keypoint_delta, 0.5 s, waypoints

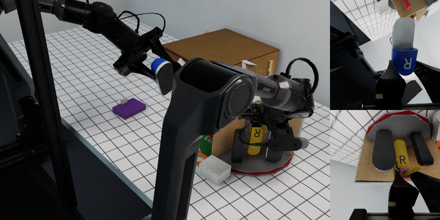R 240 484 724, -5 70 71, -100 -1 -7, 31. L -13 339 730, 71 33 -62, 70 -45 56, 46. Camera 626, 0 53 85, 100 0 0

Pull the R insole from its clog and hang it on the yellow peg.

R501477475503502500494502498 L500500500468520475532479526
